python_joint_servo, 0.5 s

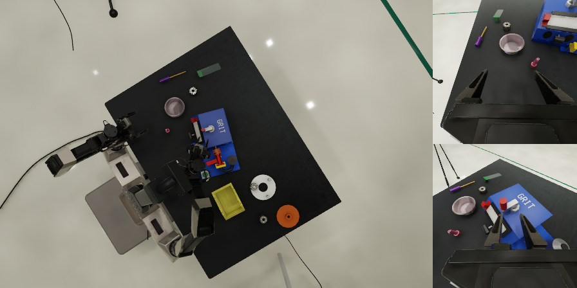R joints 62 107 -70 -37 -29 -20, 370 85 174, 68 60 -42, 66 -75 -1, 39. L joints 1 1 -1 0 0 -1, 145 341 132, 88 5 -47, 3 -100 -5, 101. Camera 382 -31 1459, 3 5 -100, 85 -52 0
right.servo_j([1.082, 1.864, -1.222, -0.639, -0.500, -0.341])
right.gripper.move(0.039)
left.servo_j([0.013, 0.012, -0.011, -0.004, 0.000, -0.010])
left.gripper.move(0.101)

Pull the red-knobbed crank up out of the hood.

right.servo_j([1.086, 1.911, -1.299, -0.605, -0.486, -0.356])
right.gripper.move(0.038)
